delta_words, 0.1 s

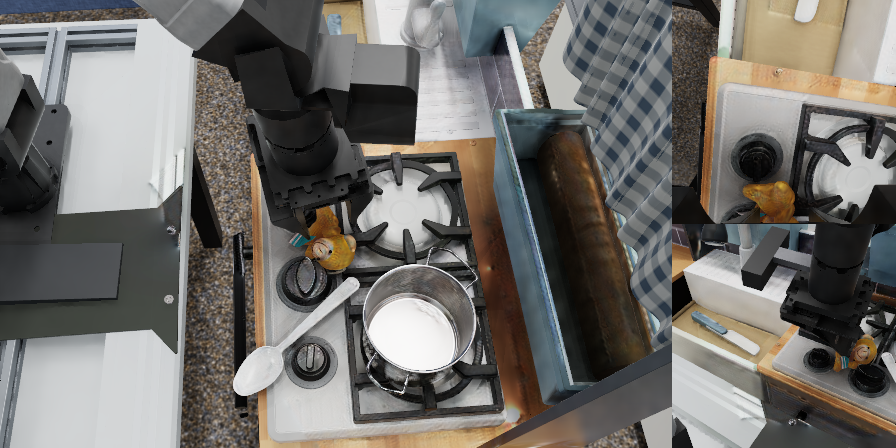R -3 555 286, 10 98 17, 96 -14 23, 42. Camera 745, 1 89 46, 100 -1 0

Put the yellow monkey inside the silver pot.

R left 4 down 16 away 1 cw 1 tipleft 2 open 1
